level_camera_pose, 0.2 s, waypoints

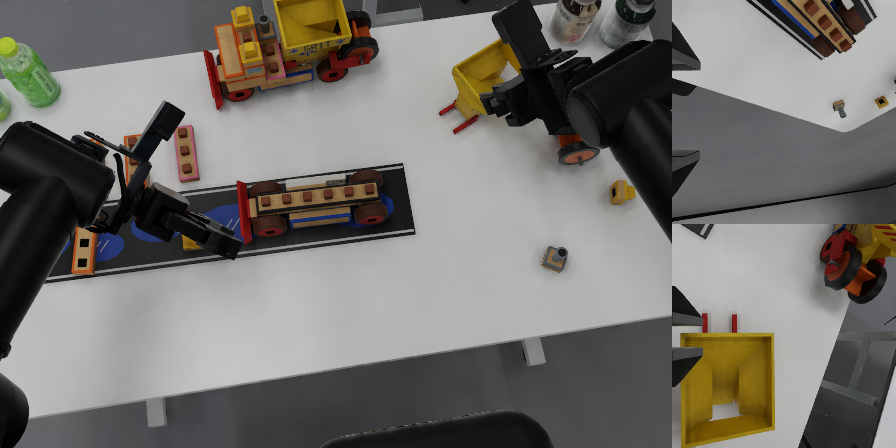R 238 978 516, -27 86 42, 84 0 55, 17. L -141 926 273, 83 46 -30, 29 -83 -48, 61. Camera 1113, 0 95 31, 100 0 0
R559745379473586542584500555017 L465732318583546470529417452061

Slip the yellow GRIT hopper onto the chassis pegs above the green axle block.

R559743380477590536584500555017 L465731318583546470529417452061
